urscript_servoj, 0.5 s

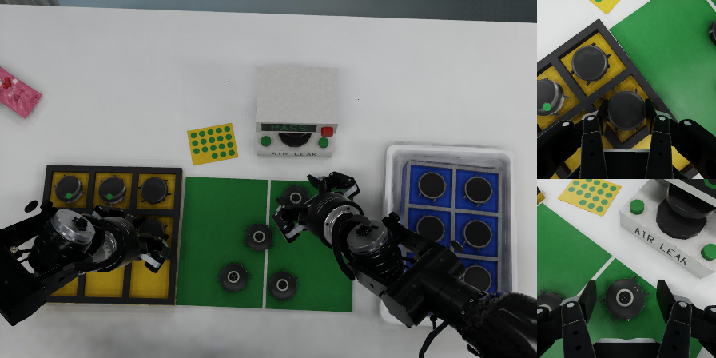R joints 54 -4 -2 53 79 -13 9, 449 -27 39, 49 41 -76, 64 -77 0, 64. L joints -50 38 -6 -80 -78 30 -12, 368 208 37, 34 -24 -91, -56 -83 1, 46. Camera 155 0 1101, 28 2 -96, 7 -100 0
servoj([0.9471, -0.0647, -0.0318, 0.9196, 1.3735, -0.2313, 0.1622]) # right
rq_move(70) # right
servoj([-0.8668, 0.6561, -0.0971, -1.4032, -1.3654, 0.5194, -0.2065]) # left
rq_move(120) # left

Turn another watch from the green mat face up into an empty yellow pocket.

servoj([0.9461, -0.0624, -0.0351, 0.9182, 1.3710, -0.2290, 0.1610]) # right
rq_move(68) # right
servoj([-0.8922, 0.6460, -0.0553, -1.3866, -1.3819, 0.4972, -0.2080]) # left
rq_move(172) # left
